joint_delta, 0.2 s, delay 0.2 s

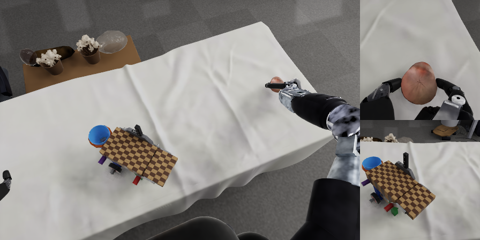R joints -71 -65 112 -52 -128 10 -39, 451 -555 48, 62 -16 -76, -26 -97 -1, 54, tips 28 2 146, 17 77 143, 2 26 75, -14 30 76, -32 34 79. L joints -73 82 -96 -81 18 18 38, 474 379 134, 79 -13 -60, 61 5 79, 36, tips -16 18 141, -5 78 137, 6 33 70, 22 35 69, 39 39 70. Camera 125 -7 764, 41 -18 -89, -39 -92 1

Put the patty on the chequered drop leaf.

R409381518207634464466453 L500500500500500500500504t500501500i500500500r500500500
